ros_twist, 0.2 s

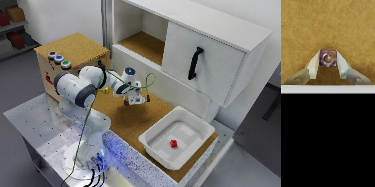R 360 61 23, 16 22 -96, 81 -59 0, 35. Camera -550 -820 1177, 58 49 -65, 68 -73 6

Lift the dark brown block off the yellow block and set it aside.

twist: {linear: {x: 0.001, y: -0.002, z: -0.003}, angular: {x: 0.00, y: 0.00, z: 0.00}}
gripper: {position: 0.075}
